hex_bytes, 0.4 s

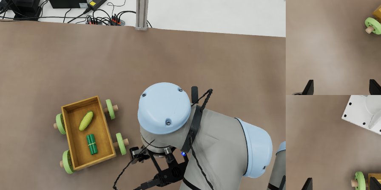R 62 556 51, 5 99 -13, -94 0 -34, 87. L -512 500 165, 0 100 0, 90 0 -43, 87. Camera 834, 4 92 39, 100 -4 0

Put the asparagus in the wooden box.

8018027FA800800800000800800800800800800004
